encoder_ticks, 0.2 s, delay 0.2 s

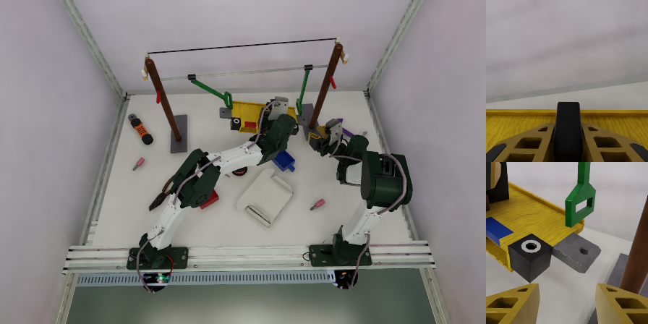R joints -10 103 33 61 -45 -7, 421 -259 124, 80 58 -12, 59 -81 0, 37. L joints -52 133 105 9 -56 -2, 480 -85 189, 98 9 -18, 5 -97 -23, 16. Camera -172 10 950, 50 0 -87, -1 -100 -1
1938,3222,2420,2742,1535,1973,37,1458,3564,3248,2149,1413,2022,16

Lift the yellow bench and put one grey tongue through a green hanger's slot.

1947,3224,2395,2776,1557,1985,37,1465,3591,3273,2146,1397,2057,0
